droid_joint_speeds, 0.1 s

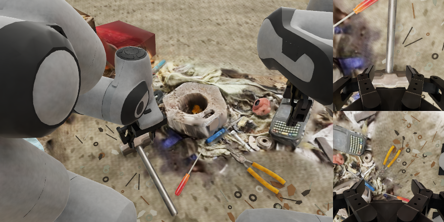R joints 1 -40 -1 -153 -1 113 45, 337 -211 313, 2 -1 -100, -100 0 -2, 85. L joints -13 -18 6 -169 3 152 85, 325 169 114, 0 0 -100, -65 76 0, 58. Camera -196 -8 850, 66 12 -74, 18 -98 0

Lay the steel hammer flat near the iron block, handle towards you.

[0.00, 0.00, 0.00, 0.00, 0.00, 0.00, 0.00, 0.00, 0.00, 0.01, 0.01, 0.00, 0.00, 0.00, 0.01, 0.32]
